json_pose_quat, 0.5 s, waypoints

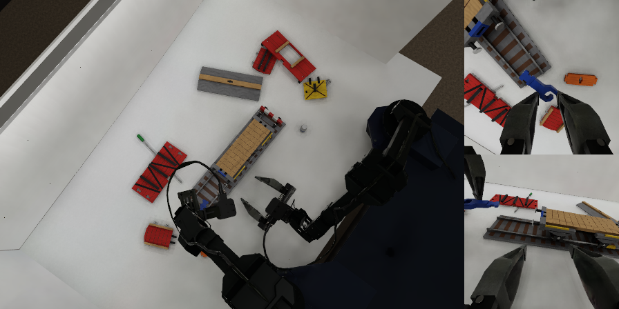R 227 91 56, 96 -3 -29, 2 -99 16, 69. L 309 252 81, 3 -7 -100, -77 63 -7, 27. Camera 177 251 1280, 13 -17 -98, -80 -60 0
{"right": {"position": [0.227, 0.091, 0.056], "rotation": [0.060, 0.801, 0.056, 0.593], "gripper": 0.069}, "left": {"position": [0.309, 0.252, 0.081], "rotation": [0.002, 0.427, -0.904, 0.037], "gripper": 0.027}}

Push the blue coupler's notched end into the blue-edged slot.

{"left": {"position": [0.336, 0.196, 0.070], "rotation": [-0.001, 0.309, -0.949, 0.056], "gripper": 0.000}}
